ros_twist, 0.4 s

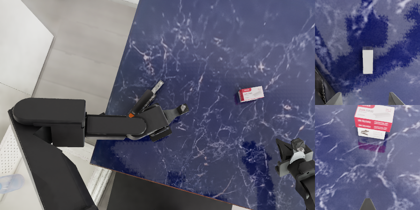R 328 -229 128, 62 44 -65, 58 -82 -1, 0. L 298 150 77, 0 0 -100, -78 -62 0, 39. Camera 227 126 1111, 13 3 -99, 24 -97 0

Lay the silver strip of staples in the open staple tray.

right_twist: {linear: {x: 0.000, y: 0.000, z: 0.000}, angular: {x: 0.00, y: 0.00, z: 0.00}}
right_gripper: {position: 0.000}
left_twist: {linear: {x: 0.006, y: -0.003, z: -0.048}, angular: {x: -0.01, y: 0.00, z: 0.02}}
left_gripper: {position: 0.040}
